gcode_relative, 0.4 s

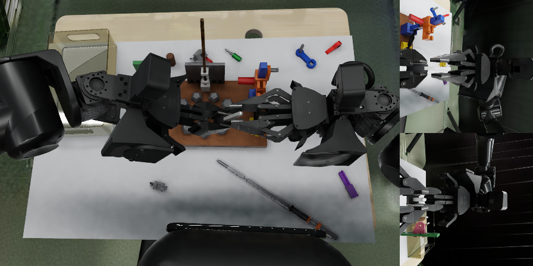R 328 -20 277, 1 100 -4, 100 -1 -2, 17. L 327 11 251, -1 -88 -47, -100 0 2, 12. Camera 137 8 821, 29 6 -96, 1 -100 -6

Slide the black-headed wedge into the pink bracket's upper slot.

T1 G91 G1 X-0.4 Y0.4 Z0.1 A0.0 B0.0 C0.0 S13.5
T2 G91 G1 X0.0 Y0.0 Z0.0 A0.0 B0.0 C0.0 S0.0
